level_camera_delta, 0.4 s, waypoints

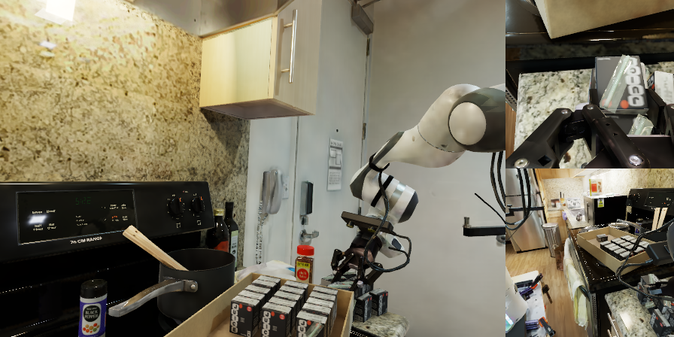R 253 295 802, -57 66 -49, -70 -7 71, 48. Camera 325, 0 0 100, 100 -5 0

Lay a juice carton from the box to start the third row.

R501503503501500499488
